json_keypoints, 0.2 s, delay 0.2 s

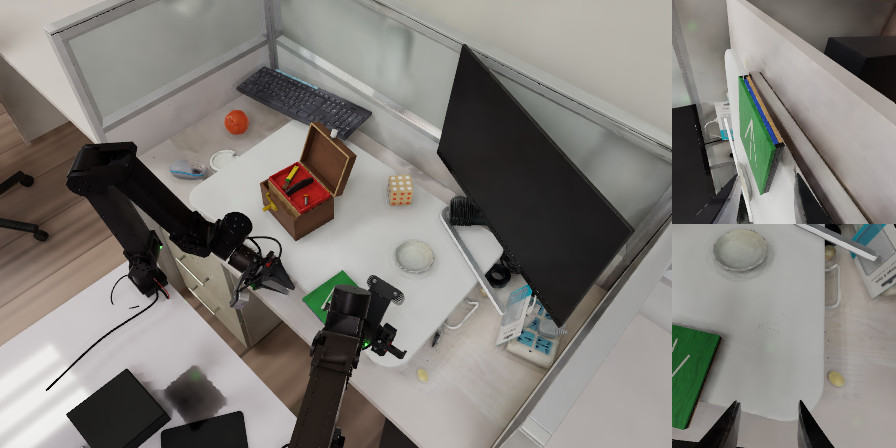R 239 -220 130, 69 8 -72, 12 -99 0, 36. L 200 15 33, 30 -84 -45, -17 42 -89, 35. Camera -150 -491 1063, 43 43 -79, 71 -70 0
{"right": {"points": [156.1, -229.7, 215.8, 235.8, -191.7, 129.9, 242.8, -247.4, 130.1]}, "left": {"points": [164.4, 115.5, 86.9, 195.7, 26.3, 8.0, 205.2, 3.1, 57.2]}}

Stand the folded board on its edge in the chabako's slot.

{"right": {"points": [156.5, -227.6, 216.7, 236.0, -188.1, 131.3, 243.5, -243.3, 130.9]}, "left": {"points": [174.3, 109.2, 68.9, 208.4, 15.9, -4.0, 215.7, -5.0, 47.7]}}
